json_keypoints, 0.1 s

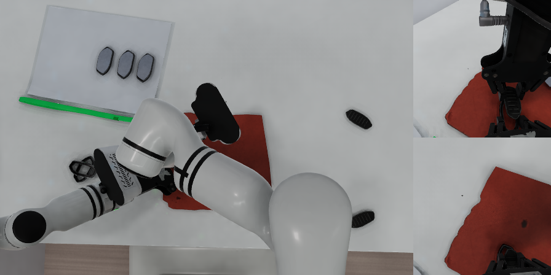R 316 -55 51, 0 0 -100, -86 -51 0, 21. L 298 -21 22, 35 -59 -73, -86 -50 0, 29. Camera 282 -191 843, 9 14 -99, 3 -99 -14
{"right": {"points": [315.9, -54.9, 170.7, 334.0, -45.0, 50.8, 298.7, -65.9, 50.7]}, "left": {"points": [256.1, 50.0, 109.6, 276.2, -33.0, 21.8, 318.8, -8.1, 21.9]}}

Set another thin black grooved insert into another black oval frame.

{"right": {"points": [314.8, -48.3, 169.9, 330.5, -39.0, 49.9, 299.3, -57.6, 49.8]}, "left": {"points": [256.1, 50.0, 109.6, 280.9, -30.3, 21.8, 314.2, -10.8, 21.9]}}
